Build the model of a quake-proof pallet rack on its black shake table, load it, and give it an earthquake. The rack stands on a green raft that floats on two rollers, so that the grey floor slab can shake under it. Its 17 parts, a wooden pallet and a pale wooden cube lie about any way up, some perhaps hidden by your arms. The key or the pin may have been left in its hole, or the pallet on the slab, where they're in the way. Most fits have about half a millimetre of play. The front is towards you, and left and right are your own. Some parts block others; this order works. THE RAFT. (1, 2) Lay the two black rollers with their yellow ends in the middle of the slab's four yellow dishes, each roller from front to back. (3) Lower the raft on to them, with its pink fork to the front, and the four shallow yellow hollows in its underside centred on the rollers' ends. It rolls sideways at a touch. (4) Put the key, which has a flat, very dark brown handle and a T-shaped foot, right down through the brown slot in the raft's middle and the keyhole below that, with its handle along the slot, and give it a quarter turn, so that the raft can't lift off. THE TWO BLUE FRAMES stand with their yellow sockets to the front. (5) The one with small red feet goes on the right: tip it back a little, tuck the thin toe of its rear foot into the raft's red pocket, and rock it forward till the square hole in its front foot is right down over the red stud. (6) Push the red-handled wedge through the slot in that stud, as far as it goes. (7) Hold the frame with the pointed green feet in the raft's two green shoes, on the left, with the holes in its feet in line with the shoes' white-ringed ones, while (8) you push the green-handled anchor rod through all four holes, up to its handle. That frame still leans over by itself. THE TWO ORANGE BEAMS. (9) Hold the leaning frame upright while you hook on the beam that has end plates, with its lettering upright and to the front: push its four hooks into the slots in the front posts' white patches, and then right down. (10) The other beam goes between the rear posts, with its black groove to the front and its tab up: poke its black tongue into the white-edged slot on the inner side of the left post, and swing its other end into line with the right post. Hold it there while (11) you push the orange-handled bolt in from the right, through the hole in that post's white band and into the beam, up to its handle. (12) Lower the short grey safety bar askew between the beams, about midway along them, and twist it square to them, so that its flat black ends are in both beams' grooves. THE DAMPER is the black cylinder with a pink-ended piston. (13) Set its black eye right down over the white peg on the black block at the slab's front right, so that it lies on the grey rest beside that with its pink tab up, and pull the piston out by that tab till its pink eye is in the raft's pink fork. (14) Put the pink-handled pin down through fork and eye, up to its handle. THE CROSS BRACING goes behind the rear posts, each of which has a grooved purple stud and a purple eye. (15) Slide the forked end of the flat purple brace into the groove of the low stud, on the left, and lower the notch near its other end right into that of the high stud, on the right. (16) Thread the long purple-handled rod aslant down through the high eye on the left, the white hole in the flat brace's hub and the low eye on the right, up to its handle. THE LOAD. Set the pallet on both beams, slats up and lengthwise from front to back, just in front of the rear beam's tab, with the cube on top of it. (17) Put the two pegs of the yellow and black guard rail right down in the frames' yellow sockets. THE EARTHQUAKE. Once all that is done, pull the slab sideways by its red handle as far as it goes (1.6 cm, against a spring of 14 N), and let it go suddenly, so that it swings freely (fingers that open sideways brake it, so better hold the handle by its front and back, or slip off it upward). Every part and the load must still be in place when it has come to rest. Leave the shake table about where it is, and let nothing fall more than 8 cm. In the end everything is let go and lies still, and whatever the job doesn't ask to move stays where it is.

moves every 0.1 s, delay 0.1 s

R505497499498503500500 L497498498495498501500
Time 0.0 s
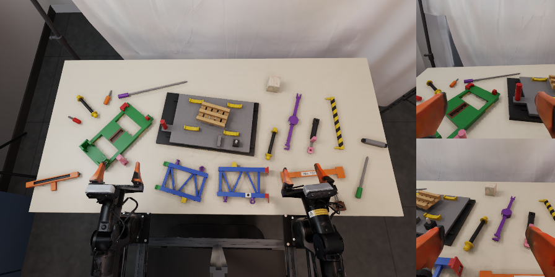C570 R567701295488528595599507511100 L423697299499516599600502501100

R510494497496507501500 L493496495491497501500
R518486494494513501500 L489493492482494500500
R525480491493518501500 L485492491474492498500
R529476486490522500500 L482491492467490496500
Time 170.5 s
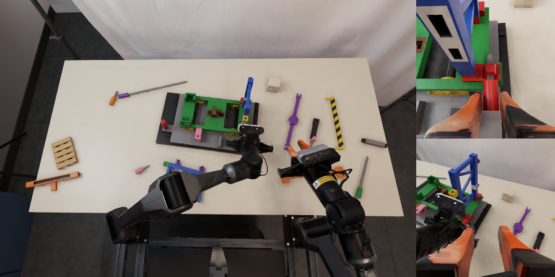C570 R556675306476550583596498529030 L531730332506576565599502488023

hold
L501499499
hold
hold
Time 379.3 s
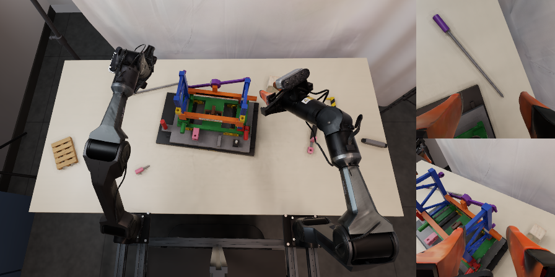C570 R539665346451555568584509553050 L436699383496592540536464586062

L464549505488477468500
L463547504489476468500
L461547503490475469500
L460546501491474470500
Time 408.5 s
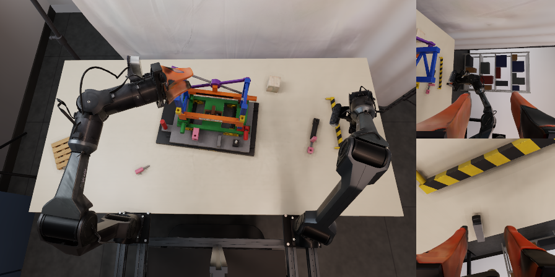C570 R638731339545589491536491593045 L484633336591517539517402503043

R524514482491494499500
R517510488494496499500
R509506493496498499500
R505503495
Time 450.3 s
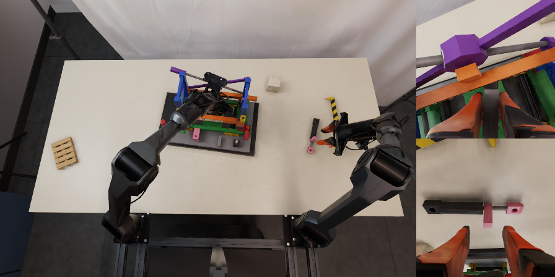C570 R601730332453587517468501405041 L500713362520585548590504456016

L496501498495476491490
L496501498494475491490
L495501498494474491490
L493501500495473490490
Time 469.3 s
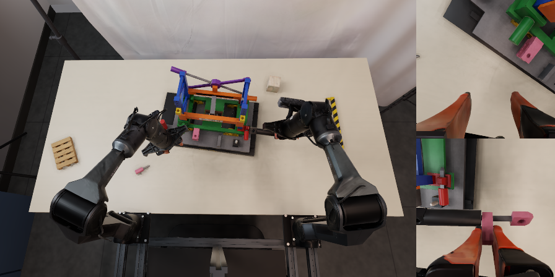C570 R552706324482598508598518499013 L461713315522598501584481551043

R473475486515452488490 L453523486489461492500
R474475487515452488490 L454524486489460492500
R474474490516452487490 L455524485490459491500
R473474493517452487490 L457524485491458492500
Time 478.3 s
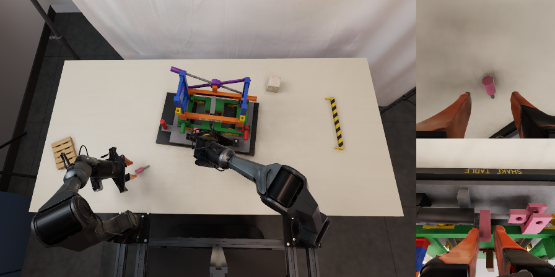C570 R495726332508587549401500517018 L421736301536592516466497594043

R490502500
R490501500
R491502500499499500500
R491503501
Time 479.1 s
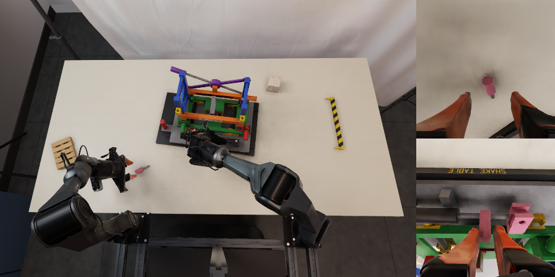C570 R490726333507587549401499516018 L421736301536592516466497594043

R499503499
R499503499
R499503499
hold
hold
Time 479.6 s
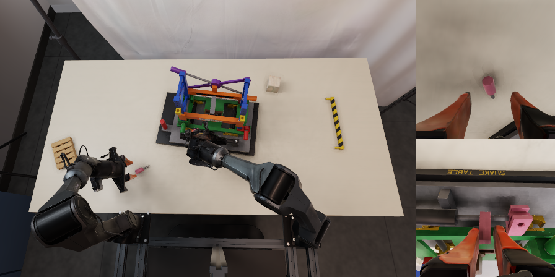C570 R490727333507587548401500516018 L421736301536592516466497594043

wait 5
R502500501
R503500502500501499500
R503500502500501499482
R503500501500501499482
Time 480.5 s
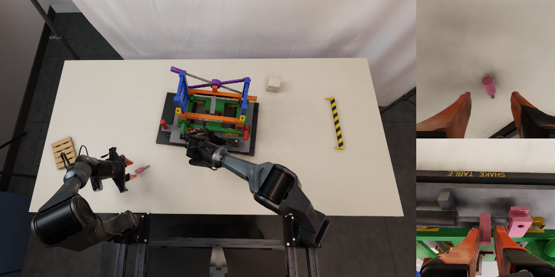C570 R490727332508587548401500516018 L421736301536592516466497594043

R502500501500501500489
R502500501500501500489
R502500501500501500489
R500498500501499500490
R499497498501497501490
R500499499
R502500499500499500490
R502500499
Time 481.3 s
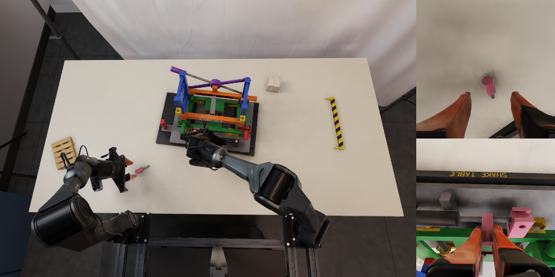C570 R490727332508588548401501516013 L421736301536592516466497594043

hold
R500500500500499500514
R500500500500499500506
hold
hold
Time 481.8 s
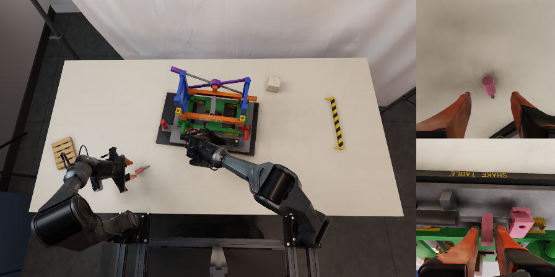C570 R490727332508588548401501515020 L421736301536592516466497594043

hold
hold
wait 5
L502505500498497501500
L504509500496495502500
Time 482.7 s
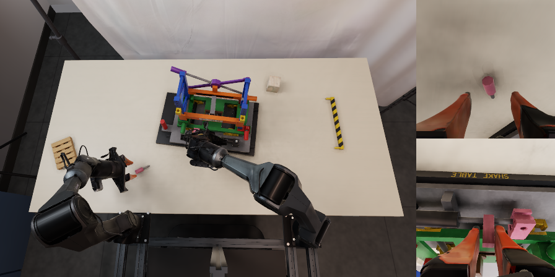C570 R490727332509588547401502515018 L421736301536592516465497594043

L505514500494492503500
L505516499493491504500
L505518500495492503500
L506519502497494502500
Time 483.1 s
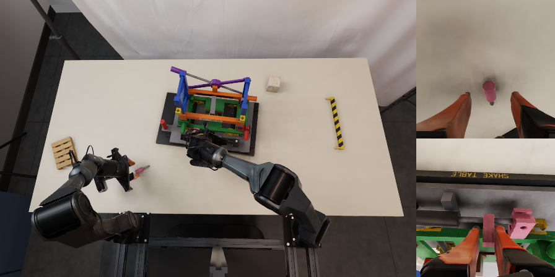C570 R490727332509588548401502515018 L422739302533593514459501591043

L505517503498496501500
L504515503499496500500
L502509502
L502505501
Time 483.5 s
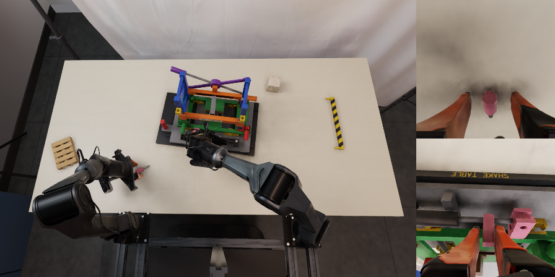C570 R490727332509588548401502515018 L423745303530594513452503588043

L502502500
L502501499
L502501499500501500460
L502501499500501500460
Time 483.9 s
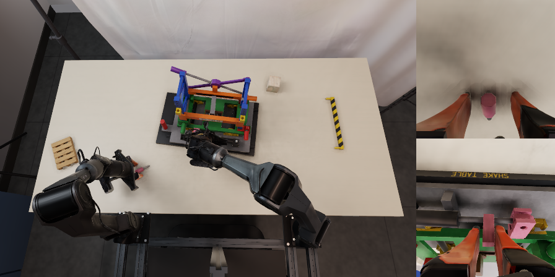C570 R490727332509588548401502515018 L423746303530594514451502587035

L501501499500501500472
L501500499500501500485
L501500499500501500485
L500500499499500500485
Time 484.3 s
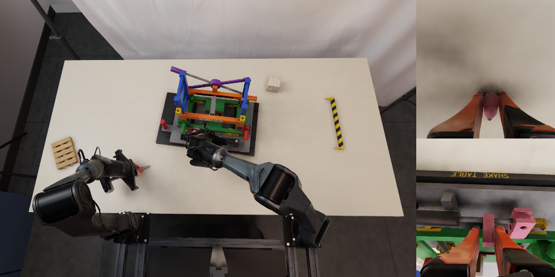C570 R490727332509588548401502515018 L423746303530594514452502588015

L500500500
hold
hold
hold
R499491497500501500500 L500492502501501500490
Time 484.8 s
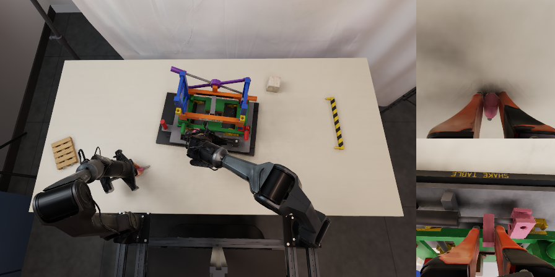C570 R490727332509588548401502515018 L423746303530594514452502588015

R498482494500503501500 L499484503
R497473488 L499475503
R496467483 L498469504
R497465492502506505540 L508473503504505500490
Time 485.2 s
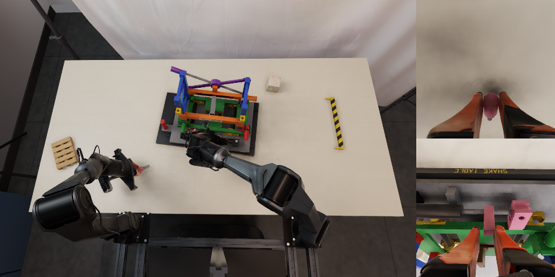C570 R491722331509588548401501517018 L423742303530594513453503588015

R498464502503511509540 L518479503506510498490
R501459514505519515540 L530484508511519499490
R504453522506525520526 L537486513516525499490
R509448528507529524513 L541485519521530501490
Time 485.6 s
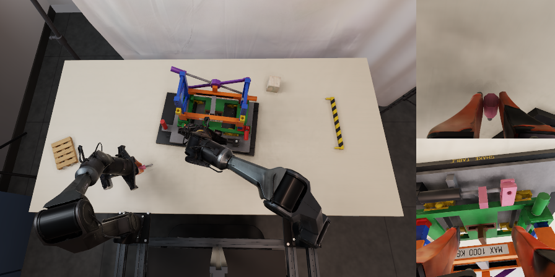C570 R490710331505586550405490528069 L430736303533593514467498594015

R512446529507531526500 L542483523525531502490
R516448530506532527500 L540479531529531504490
R519450529505533528500 L539475536532531506490
R522452529505533528500 L537475538532530509490
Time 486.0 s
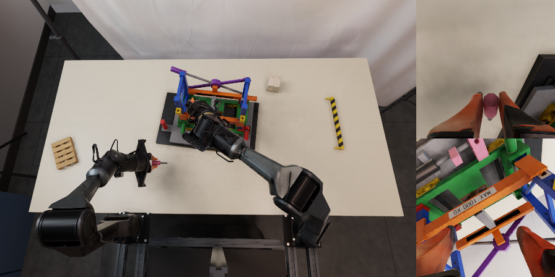C570 R494693341500583556425462555077 L444732309538590522503475597015

R525454529505533529500 L535475540533528511490
R528457529504533529500 L532474540533526513490
R530459529504534530500 L531473539533525515490
R532462530504534531500 L529473538533523519490
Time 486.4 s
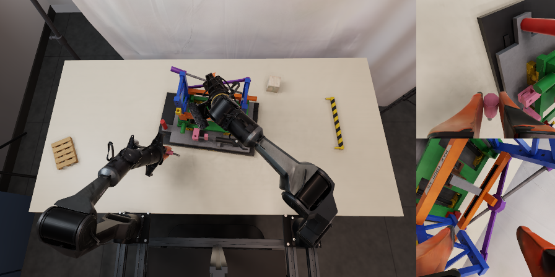C570 R503680351497579562464442573077 L457726319539584538539448576015

R534464530504534531500 L528473537533522521490
R535471531504533531500 L526474534532520524490
R536477533504533531500 L526473532532519526490
R538484533503534531500 L525474528532518529490
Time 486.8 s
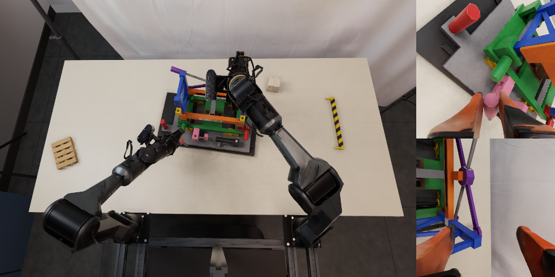C570 R514671360497576565506435576077 L466721327534577553566440545015

R538488535503534531500 L524474525532517532490
R539498536503534531500 L522477520530515533490
R540507537502533530500 L520479516528513534490
R539520536500533528500 L516483510525511531490
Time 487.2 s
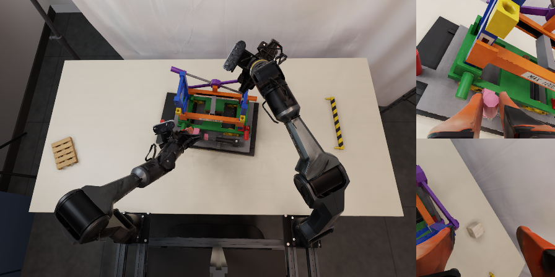C570 R531667371500573569559445559077 L476716334523565573592462505015

R538529535499532527500 L513485507522509529490
R536538533498530525500 L508495503517506521490
R535544532498529524500 L505503502513504516490
R532553529496527522500 L500507502508501508490
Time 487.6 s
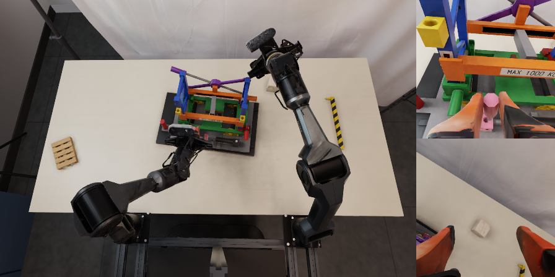C570 R545676381505575566588466532077 L480715335514554583599493488015

R530560527495526520500 L497509502504499504490
R526567523495524518500 L496503503503498501490
R523570520495523516500 L497498503503498500490
R518573515494521514500 L498495502
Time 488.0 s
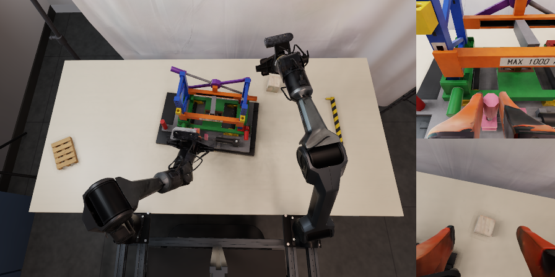C570 R556694389508580560599486506077 L480719335512552584599499487015

R515573511494519513500 L498494502
R511569507495515510500 L498494502
R508564505495513508500 L498495502
R505554503496510505500 L498495502
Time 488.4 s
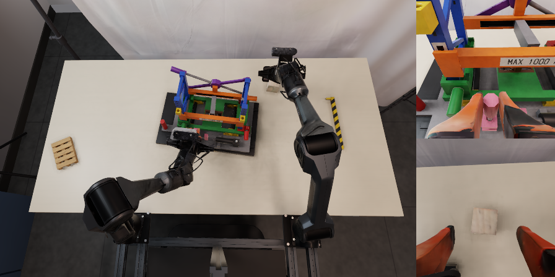C570 R561717391510585552599497486077 L480719335511552585599499487015

R503546502497507504500 L499496502
R499531503499504502500 L499497501
R495519504500501502500 L500498500
R496510504
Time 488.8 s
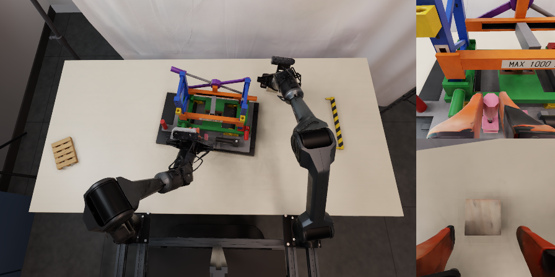C570 R562730391510588547598500479077 L480719335511551585599499488015

R496506504
R496504503
R496505503
R496504503
R496504503
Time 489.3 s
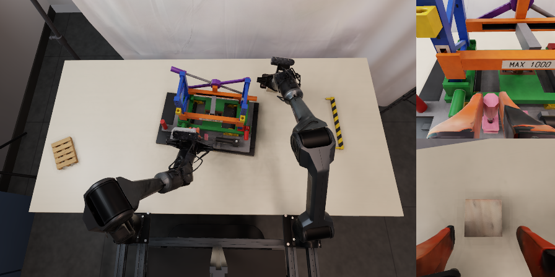C570 R562731391510588547598501479077 L480719335510551586599499488015

R496503502
R497501502
R497499502
R498499502
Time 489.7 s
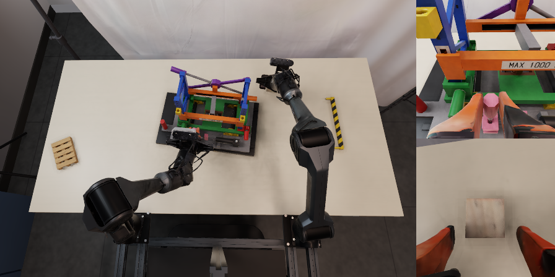C570 R561732391509588547598501479077 L480718335511551586599499488015

hold
hold
hold
hold
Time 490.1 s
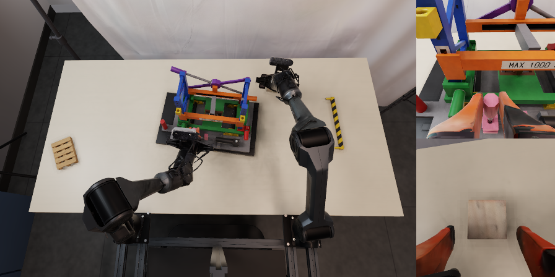C570 R561732392509587548598501479077 L480718335511550586599499488015

L500501500
L500502500
L500503500501500499490
L500504499
L500504499
L500505500
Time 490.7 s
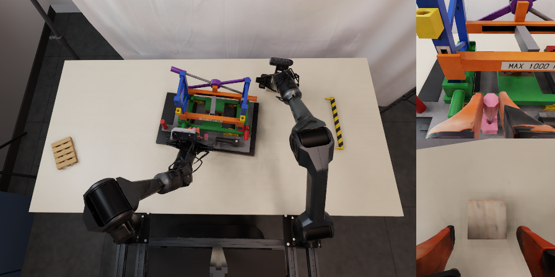C570 R561732392509587548598501479077 L480718335512549586599498488015

L500505500
L500505500
L500504500
L500503500
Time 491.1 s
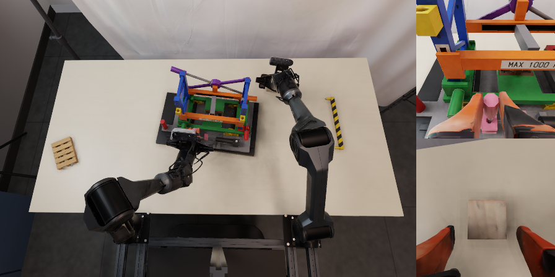C570 R561732392509587548598501479077 L480719335511549586599498488015

hold
hold
hold
hold
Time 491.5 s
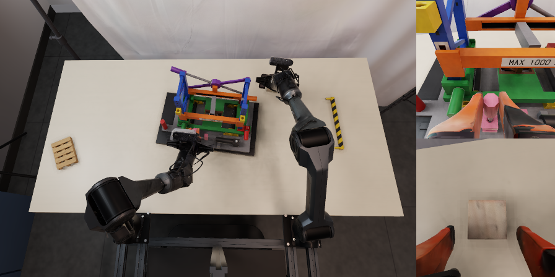C570 R561732392509587548598501479077 L480719335511550586599498488015

L499502501500501500490
L497504502501502500490
L497505502
L498507501499503500490
L499508499498504500490
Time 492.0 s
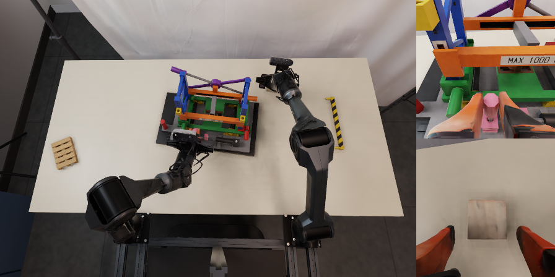C570 R561732392509587548598501479077 L480720335513549586599499485015

L499508499498504500490
L499509500497505500490
L498509500497505500490
L499508500498506500490
